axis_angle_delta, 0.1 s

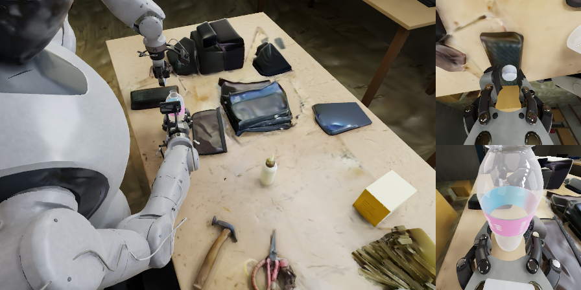R 287 352 86, 18 98 -11, 98 -18 0, 69. L 278 539 103, 0 0 -100, -21 -98 0, 31. Camera 173 -413 831, 22 59 -78, 94 -34 0

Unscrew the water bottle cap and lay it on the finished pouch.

right position: -0.1 0.1 -0.1; rotation: 0.97 0.23 0.03 0.2; gripper: 5.0
left position: -0.2 0.7 -1.5; rotation: 0.04 -0.07 -1.00 1.5; gripper: 1.6
